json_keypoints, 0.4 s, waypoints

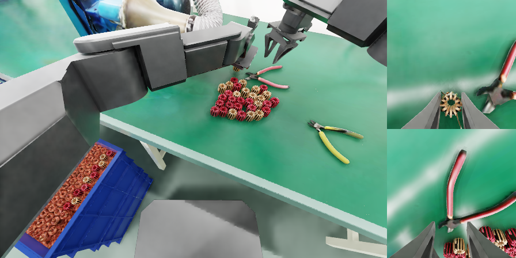R 703 -244 65, -6 11 -99, -87 -50 0, 38. L 706 -136 38, 49 -29 -82, -54 -84 -2, 25. Base. Camera 220 24 407, 50 0 -87, 1 -100 0
{"right": {"points": [710.2, -257.2, 183.9, 728.1, -229.4, 65.0, 678.1, -258.3, 64.7]}, "left": {"points": [647.0, -100.9, 136.0, 693.9, -155.0, 37.1, 718.2, -117.1, 38.1]}, "base": [0.0, 0.0, 0.000]}

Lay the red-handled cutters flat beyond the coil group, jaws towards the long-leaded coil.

{"right": {"points": [710.6, -258.0, 183.8, 728.4, -229.3, 65.0, 677.7, -258.4, 64.7]}, "left": {"points": [640.1, -105.6, 128.1, 688.7, -156.5, 29.4, 707.5, -127.7, 29.8]}}
